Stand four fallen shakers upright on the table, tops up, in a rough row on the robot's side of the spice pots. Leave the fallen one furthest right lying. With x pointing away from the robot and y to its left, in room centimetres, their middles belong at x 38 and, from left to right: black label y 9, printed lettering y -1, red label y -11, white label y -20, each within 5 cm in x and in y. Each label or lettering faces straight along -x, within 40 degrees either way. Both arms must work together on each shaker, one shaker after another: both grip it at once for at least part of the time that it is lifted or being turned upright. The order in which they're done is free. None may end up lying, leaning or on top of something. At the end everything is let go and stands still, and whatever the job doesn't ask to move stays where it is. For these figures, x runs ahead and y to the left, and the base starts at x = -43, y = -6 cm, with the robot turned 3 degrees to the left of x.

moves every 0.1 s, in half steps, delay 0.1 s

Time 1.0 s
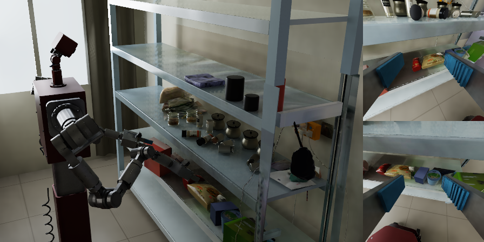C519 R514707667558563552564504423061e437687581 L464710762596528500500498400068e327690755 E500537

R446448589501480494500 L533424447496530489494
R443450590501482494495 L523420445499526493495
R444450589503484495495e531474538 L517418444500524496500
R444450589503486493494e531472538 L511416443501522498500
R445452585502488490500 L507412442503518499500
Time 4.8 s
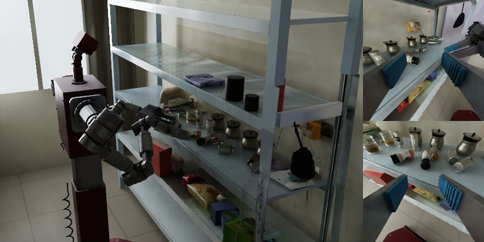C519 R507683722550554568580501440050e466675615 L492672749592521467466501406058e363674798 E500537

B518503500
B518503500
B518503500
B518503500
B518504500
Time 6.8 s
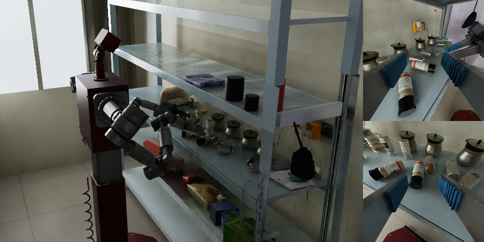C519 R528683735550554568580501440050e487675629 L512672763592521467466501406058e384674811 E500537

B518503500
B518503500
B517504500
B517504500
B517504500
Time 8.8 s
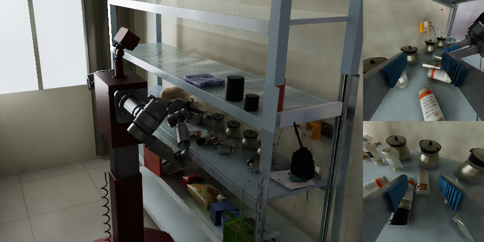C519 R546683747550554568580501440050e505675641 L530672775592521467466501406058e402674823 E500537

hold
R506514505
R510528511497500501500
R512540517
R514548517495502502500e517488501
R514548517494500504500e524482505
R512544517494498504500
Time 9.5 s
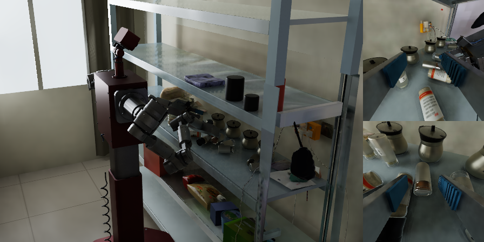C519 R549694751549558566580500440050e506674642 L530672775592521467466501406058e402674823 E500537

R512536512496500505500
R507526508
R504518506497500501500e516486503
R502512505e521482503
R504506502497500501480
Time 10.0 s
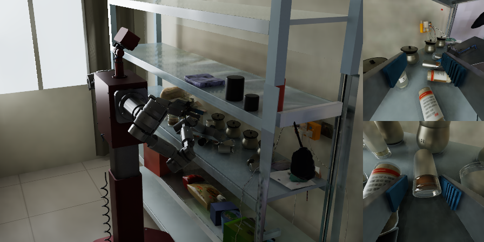C519 R551701754548560564580500440050e509671643 L530672775592521467466501406058e402674823 E500537

R503502499499500502480
R500500500500500500492
R500500500500500500492
R500500500500500500492
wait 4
R500488496503500499490 L498500499494500499500
R497474492503500497490 L499502497488500497500
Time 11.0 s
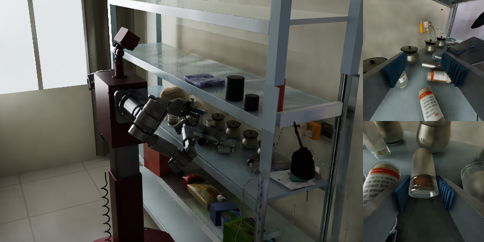C519 R551701753547561563580501440039e511670642 L530672774592520466465500406058e401675822 E500537

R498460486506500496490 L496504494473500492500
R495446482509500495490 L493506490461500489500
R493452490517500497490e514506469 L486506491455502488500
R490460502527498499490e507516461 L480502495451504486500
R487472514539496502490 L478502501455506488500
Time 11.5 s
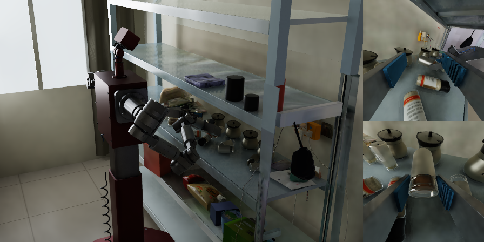C519 R550688751549550572580507441039e511673636 L528672772592497461462471412058e395680817 E500537

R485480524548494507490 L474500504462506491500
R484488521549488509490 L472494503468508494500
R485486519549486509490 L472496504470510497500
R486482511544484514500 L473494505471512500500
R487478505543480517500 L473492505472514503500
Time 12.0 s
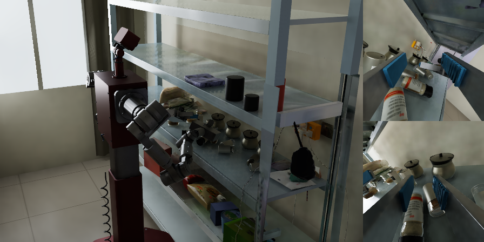C519 R545683757536517592583538460030e503683626 L521672774588481457454446429058e391677820 E500537

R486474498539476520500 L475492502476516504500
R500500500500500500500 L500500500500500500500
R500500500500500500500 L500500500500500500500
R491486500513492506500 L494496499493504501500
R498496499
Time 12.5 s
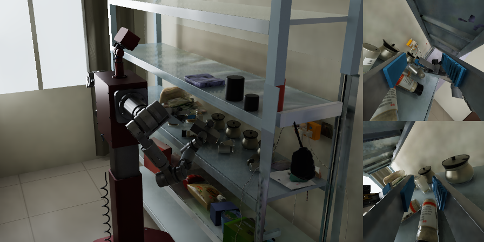C519 R544678757527503596583550475029e499685624 L518671774586478454451439438058e391674824 E500537

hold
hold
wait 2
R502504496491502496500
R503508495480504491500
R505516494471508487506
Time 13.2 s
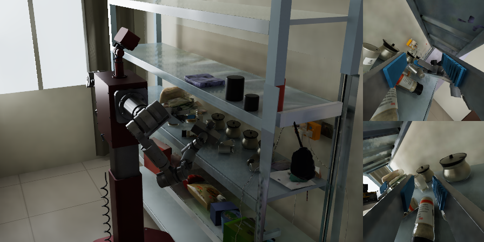C519 R544680756529509595584545470029e504682623 L518671774586478454451439438058e391673825 E500537

R510516492465512481506
R509518491460506482506
R509516486461500484505
R507512485461494484506
R508514482460490486500
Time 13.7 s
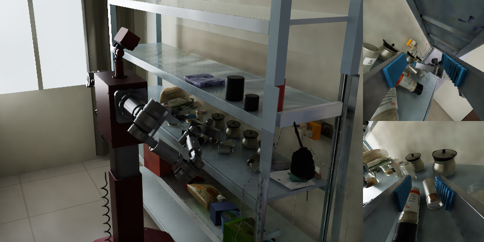C519 R545685754534537586588518457042e519671624 L518671774586478454451439438058e391673825 E500537

R510508483467490489500
R508510484473492492500e525464514
R505504489481494493500e504488515
R503504495486498496500
R501502498495500497500
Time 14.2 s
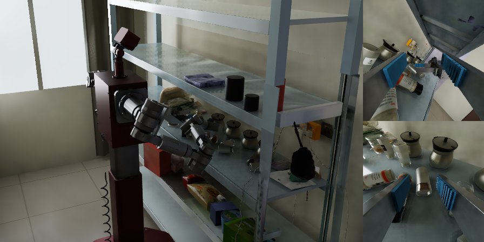C519 R546687750532554578592502461043e528660627 L518671774586478454451439438058e391673825 E500537

hold
hold
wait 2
R503518503497492501500
R507534510495484502500
R509544515492488503500
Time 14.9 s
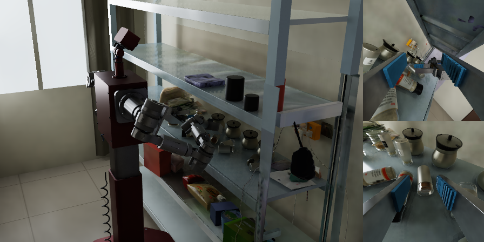C519 R546691751527556579594501467043e528659629 L518671774586478454451439438058e391673825 E500537

R509550519492494503500e480516528
R506542516492498503500e472526527
R500528513496500505500
R499518511
R501514507497500501500
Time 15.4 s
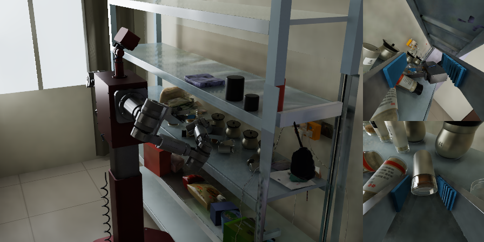C519 R549700755524560576595501469043e526661633 L518671774586478454451439438058e391673825 E500537

R501508503498500499487
R499502502500500500487e492508503
R500500500500500500491
R497500501500500500491
R500500500500500500491
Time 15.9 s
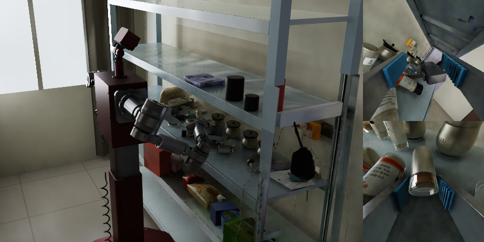C519 R549702755524561575595501469039e525661634 L518671774586478454451439438058e391673825 E500537

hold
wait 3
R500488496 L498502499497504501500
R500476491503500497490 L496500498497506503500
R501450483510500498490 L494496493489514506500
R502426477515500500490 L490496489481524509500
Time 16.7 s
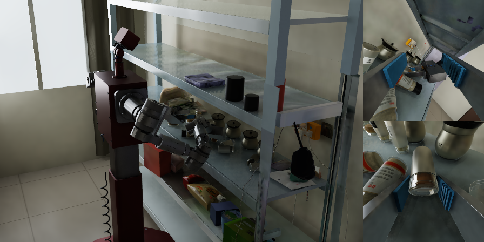C519 R548697753524559577595501470039e524664631 L517670773584477451449435443058e393671827 E500537

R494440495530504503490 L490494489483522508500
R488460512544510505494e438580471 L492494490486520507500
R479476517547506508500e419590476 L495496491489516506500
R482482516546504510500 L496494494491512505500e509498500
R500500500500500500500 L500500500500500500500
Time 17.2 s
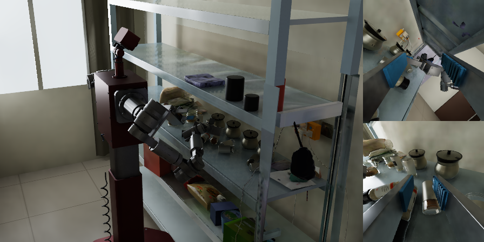C519 R546683755526527593593518468031e516674623 L515669770576476440446425461058e398665833 E500537

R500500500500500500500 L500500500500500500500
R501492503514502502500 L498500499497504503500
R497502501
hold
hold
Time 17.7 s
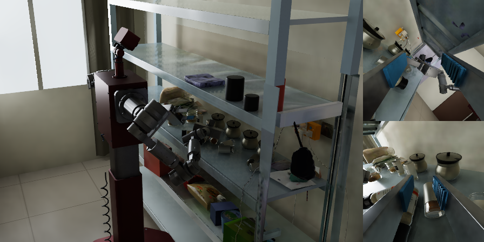C519 R546684755527528592593518468031e513677622 L515669770576475440446425461058e398666832 E500537

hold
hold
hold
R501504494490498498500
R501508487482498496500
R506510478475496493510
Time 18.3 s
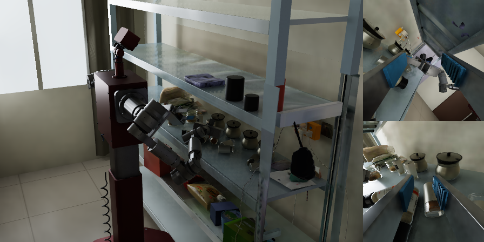C519 R546684754527533591593515467031e516674623 L515669771576475440446425461058e398666832 E500537

R505516474468494492510
R505512476472494494507
R506510478476494495505
R505508485482496496500
R502504490488498497500e506490507
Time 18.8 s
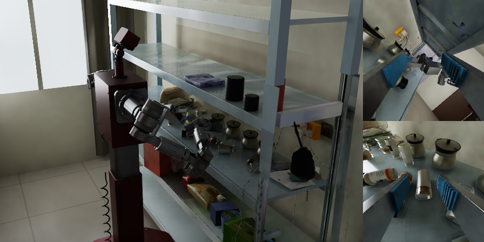C519 R547687748524552582595502470045e526664623 L515669770576475440446425461058e398666832 E500537

R501502494495500497500e497502505
hold
hold
hold
hold
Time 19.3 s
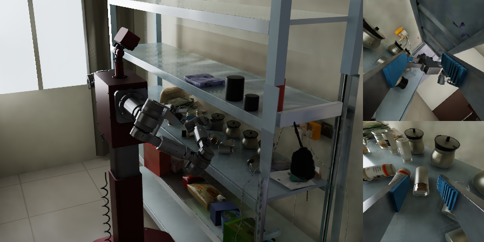C519 R547688747525554580596500471045e527663624 L515669770576475440446425461058e398666832 E500537

R497518505497500501500
R495536511494502504500
R499544517492502503500
R502550521492500503500
R503540517493500501500
R500528513495500502500
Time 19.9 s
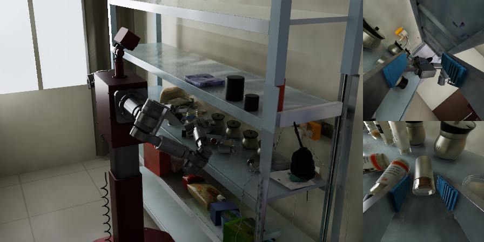C519 R547699751524560576595501469045e525664629 L515669770576475440446425461058e398666832 E500537

R503520508
R502514505
R501506503498500499485
R500502500498500499485
R500500500500500500492
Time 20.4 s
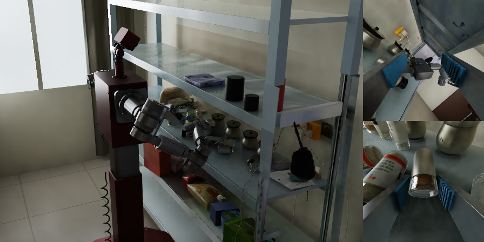C519 R547701753524561576595501469039e524663631 L515669771576475440446425461058e398665832 E500537

R500500500500500500492
R500500500500500500491
hold
hold
hold
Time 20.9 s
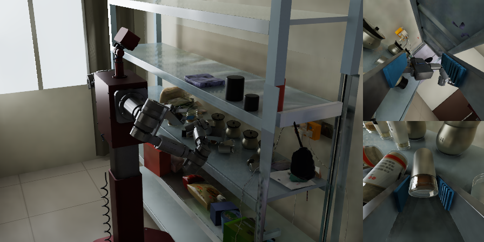C519 R547701753524561576595501469039e524663631 L515669771576475440446425461058e398665832 E500537

hold
R500488500
R499476497
R499484497
R500496500
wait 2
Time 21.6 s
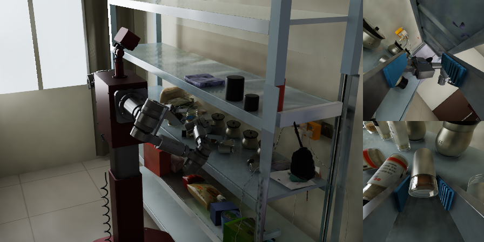C519 R547699752524562575595501469039e525663630 L515669771576475440446425461058e399665833 E500537

hold
R500486496 L498500499499502502500
R499474493503500499490 L498500499497504503500
R493448486512500499490 L494498499494514508500
R490428478518500499490 L489496499491522514500
R482450492530500507490 L491494500492520512500e514488509
R476478509542500515490 L491492500492518507500e508502497
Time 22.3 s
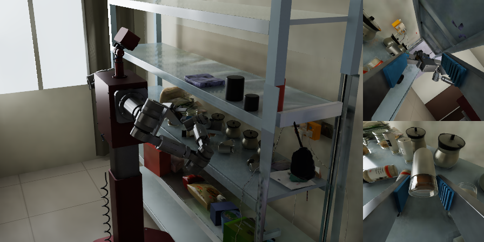C519 R544685750522549584595507471039e524666624 L513668771570478432448419473058e402661835 E500537

R473492512546500519490e436574462 L493496501496512505500
R473498510545498523490e429568467 L497496501496510505500
R472498507541496526490 L499496502496508505500
R472496503540496527490 L499494502496506505500e499510493
R472490498539492529490 L500496500496504505500e495514491
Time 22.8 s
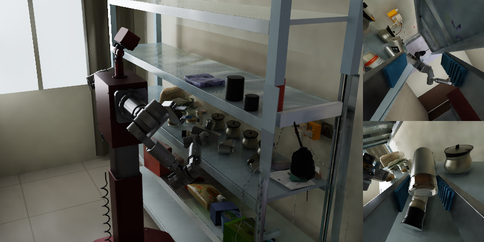C519 R538684752514516598591538481039e513678615 L513667771564478427450415482058e404660836 E500537

R477488494535490534490 L502494501497502505500
R478482490529488538490 L503496499497504507504
R478476485524484540490 L503496497497504507500
R480472486515480540490 L504496495498506508500
R484466486510476540490 L504496495499506511500e501500498
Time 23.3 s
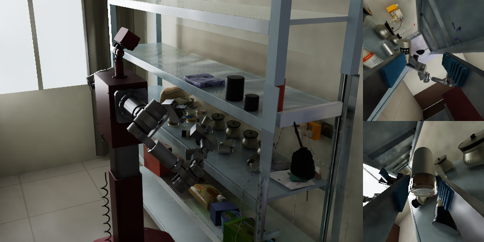C519 R531678749499493600571570506039e519673611 L513666770563479425455412486061e405660836 E500537

R483464485504474539490 L504494495499506513500e498502499
R480468486498474539490e551440499 L503494497499504513500
R481462489493474539490 L506496492500504513500
R479466493491472538490 L507498490501506512500
R482472496494478532490 L508498488501504507500
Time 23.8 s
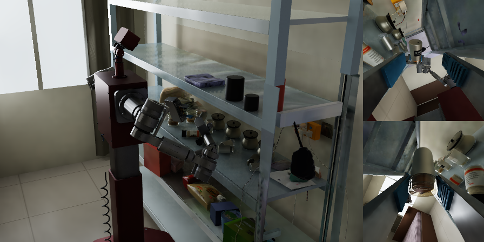C519 R524668746476490597534592518039e532659611 L515665768561486422465407489061e406658836 E500537

R484480497497484525490e507488510 L509498484499502506500e506512492
R488482497500490520490e494510504 L508498488e503518488
R490490498502494514490 L506498492
R494496499503496508490 L503500495
hold
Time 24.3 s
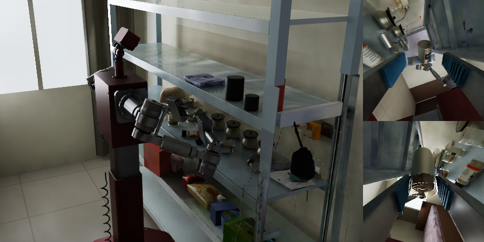C519 R522665746470485594516597520039e534655613 L517665766561488422468406489061e408659836 E500537

hold
hold
hold
L510494487507498510500
L521486474512494521500
L527488462513494519495
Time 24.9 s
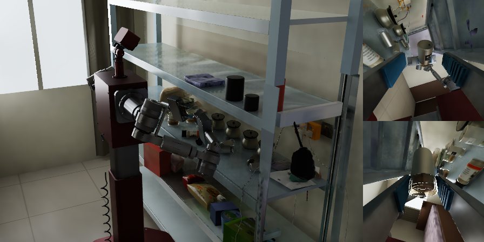C519 R522665746470485594516597520039e534655613 L519663763564496423476404485061e410657836 E500537

L535490459512494517495
L534494460507498510500
L532498464e533526476
L524502472e521534474
L514502480
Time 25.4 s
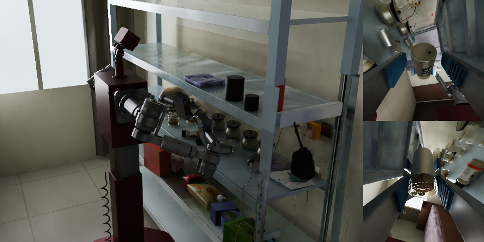C519 R522665746470485594516597520039e534655613 L527662753565505424483404479058e416654836 E500537

L506502492500500500473
L501500498500500500473
L500500500500500500490
L500500500500500500492
L500500500500500500492
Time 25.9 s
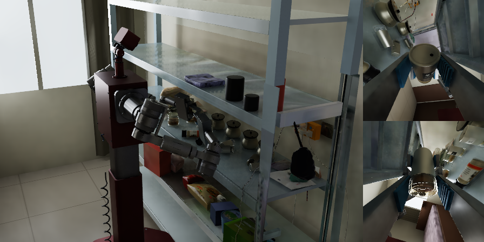C519 R522665746470485594516597520039e534655614 L528662752565505424484404479039e418655835 E500537

L500500500500500500492
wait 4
R500496500503500499490 L500498500503500499490
R500494500505500498490 L500494500505500498490
R499494502506500496490 L501490498508500497490
R499492502508500497490 L500490500509500495490
R500492500508500497490e483526503 L498490499509500495490e499498502
R500496500508500497490e482528501 L498492499508500497490
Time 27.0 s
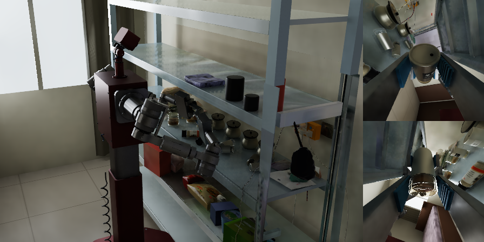C519 R522662746469480593518595526039e533657615 L528660752565508425481405473039e419653836 E500537

R498498499505500498518 L500494500
R500500500500500500518
R500500500500500500506
hold
hold
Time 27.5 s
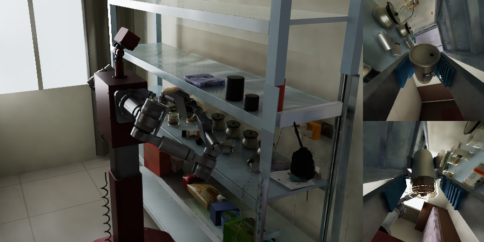C519 R522662746469478593519594528056e531659613 L528660752565509425481406471039e419653836 E500537

hold
R505504485 L502502501
R511508467 L502502501503498499490
R521512450497502497500 L510510502510494492490
R529516438494506493500 L517520506517492486490
R535518457487512485500e496498437 L525530507521484474490
R538516480482518476500e498496448 L532538508522478466490
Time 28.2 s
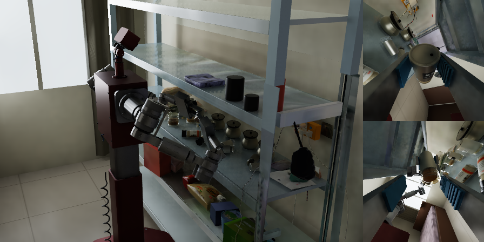C519 R528666734472485595526594522056e532658604 L531663753572509431471414458039e417659832 E500537

R539514496479522468500 L531544505521472468490
R538516504478522468500 L531540505523468469490
R536512508478522470500 L529538504524464476490
R537512506478522470500 L530534503524462480490
R535512505482518472500 L528530502526462486490
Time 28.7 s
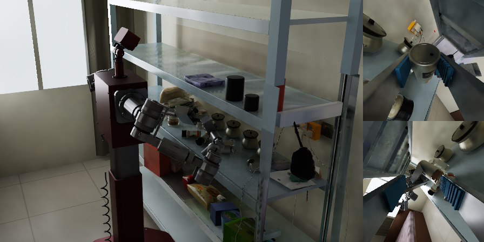C519 R537670735492510599553584496056e532656596 L540673754590501457467436431039e412680811 E500537

R533512504483516475500 L525528498527460488490
R531510503483516475500 L523526497528460493490
R534512503483518475500 L521522497528460497490
R537512502483518475500 L521518498533464504490
R536512499482518472500 L520512496535466510490
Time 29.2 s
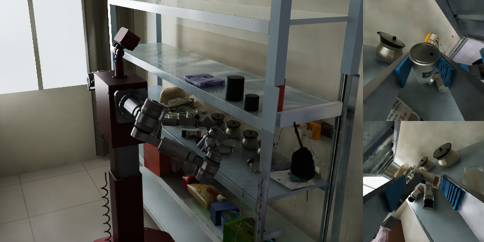C519 R547673736513526596570566473056e533655598 L546680754600504493495461408039e414690790 E500537

R540512494478522470500 L520506500535478519490
R545512492475526469500 L520502505535488525490
R542508491475526469500 L518496504529504527490e546484491
R539506487475526469500e492518551 L516496508525516527490e537480510
R540504485472530470500e484528563 L512502508515522525490
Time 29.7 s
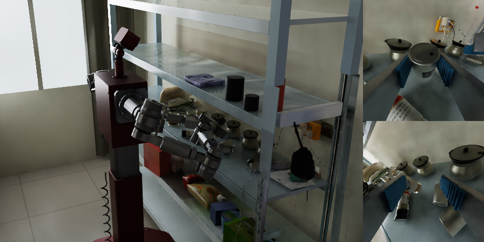C519 R559676733544538581575534444056e534655608 L551681754597525501503492400039e427687786 E500537

R534504485473530472500 L509504509511526523490
R528500487473526472500 L507520508510518520490e524478529
R528498487474526475500e476518571 L509534504508508517490e510496492
R519496493483516484500e472530547 L506542501503502512490
R504504500493506492500 L504540500502502510490
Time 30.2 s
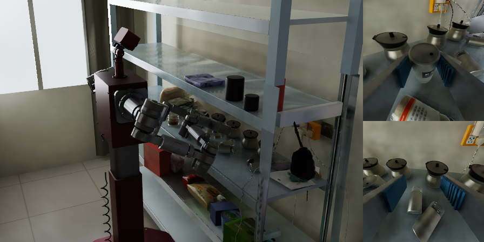C519 R566676730569541560564503423056e530659623 L554687756590542492491500400039e433681793 E500537

L504530502503500508490
R500500500 L502520501502500505490e496512470
Re480526504 L502514501500500504490e494514466
Re476530504 L500514500
L500508500
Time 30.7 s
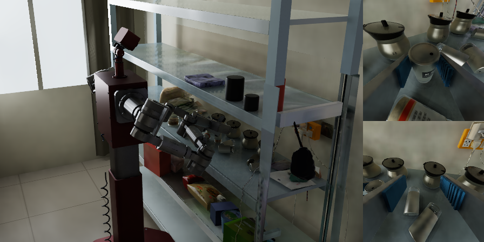C519 R567676730571541558563501423056e527662625 L555691757589545491490500400039e434682789 E500537

L499504502
hold
L498504499
L497504501
L497504501
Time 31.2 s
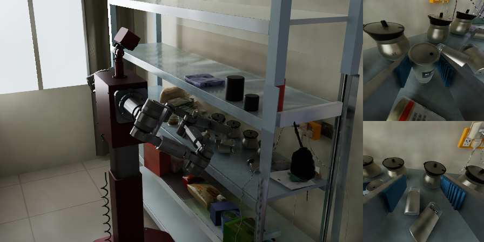C519 R567676730571541558563501423056e527663625 L555691756589545491490500400039e434682789 E500537

L497504501
L499504502
hold
L497504501501500503519
L497504501501500503519
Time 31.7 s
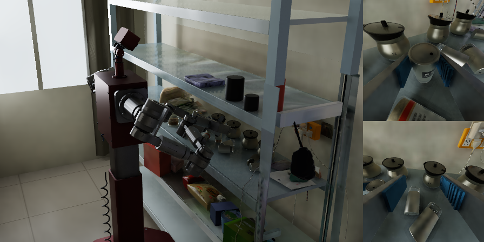C519 R567676730571541558563501423056e526663625 L555692757588546492490500400049e434682789 E500537

L499502502500500500506
hold
hold
hold
L489492499500500496500
R501502503 L479484502499500493500
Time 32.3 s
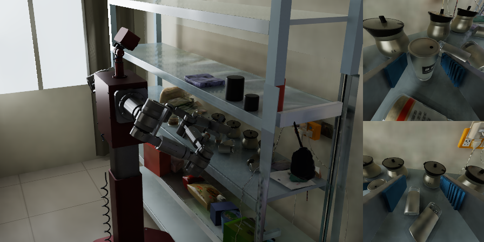C519 R567676730571541558563501423056e526664626 L554691757589545492490501400057e431684789 E500537

R499514511496502505500 L458472505500500487500
R497524516494502508500e482512525 L442460506499500478500e423538486
R495526520494500508500e478516525 L442464526498508475500e408530519
R494532522493500510500 L449466545496516474500
R495528520494500508500 L457472555496522480500
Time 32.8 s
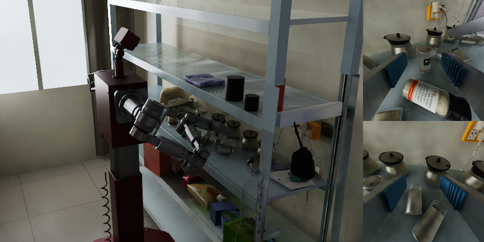C519 R567682733569548555562500422056e523665631 L541682761595526485484501401057e416686797 E500537

R496526518495500506500 L462472559498528486500
R496522514495500506500 L464472554500522496500
R496518514495500506500e483510518 L464468541501514503500
R498512510e481514513 L472476527501510503500
R497512505498500504500 L481484522502508501500
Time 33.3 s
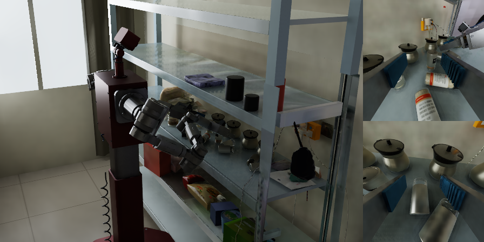C519 R566687737566554553562500422056e521665636 L532674773592522468467501406057e404675822 E500537

R498506504 L491492511
L497496501
L500500500
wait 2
R505514509499498502500
R512528517498496504500
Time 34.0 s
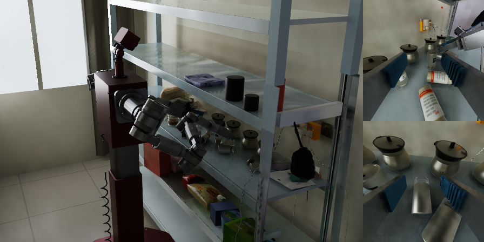C519 R566689738565555553563501422056e520665637 L530673775591522466465501406057e403671827 E500537

R515542516495498506500
R516550514494500508500
R511540514495500506500
R508526510
R506518505499500502500e490506507
